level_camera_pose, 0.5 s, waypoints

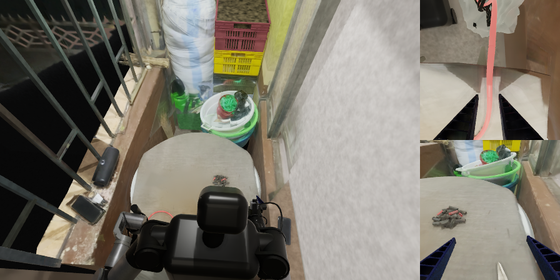R 252 1273 467, -10 28 96, 99 0 11, 103. L -374 1364 295, -7 100 0, -98 -7 18, 32. Camera 1384, 1 82 57, 100 -2 0
R563818367490528596599500511103 L407841324493600500402493518032

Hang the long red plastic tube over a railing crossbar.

L407843324493600500402493518000
